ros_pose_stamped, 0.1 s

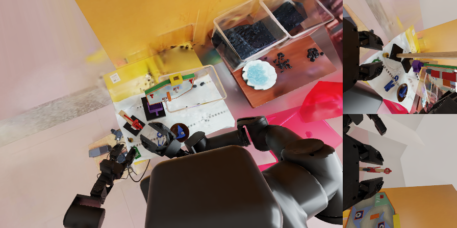R 303 62 243, 73 45 51, 48 -88 9, 46. L 311 197 40, 59 -57 -57, -70 -72 0, 42. Camera 158 26 900, 24 -13 -96, -45 -89 1
right_pose: {position: {x: 0.3033, y: 0.0622, z: 0.2425}, orientation: {x: -0.469, y: -0.160, z: -0.847, w: 0.192}}
right_gripper: {position: 0.0463}
left_pose: {position: {x: 0.3114, y: 0.1966, z: 0.0403}, orientation: {x: 0.822, y: -0.333, z: 0.427, w: 0.175}}
left_gripper: {position: 0.0416}

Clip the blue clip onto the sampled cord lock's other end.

right_pose: {position: {x: 0.2946, y: 0.0609, z: 0.2331}, orientation: {x: -0.475, y: -0.201, z: -0.836, w: 0.188}}
right_gripper: {position: 0.0470}
left_pose: {position: {x: 0.3112, y: 0.1965, z: 0.0401}, orientation: {x: 0.823, y: -0.332, z: 0.427, w: 0.175}}
left_gripper: {position: 0.0421}
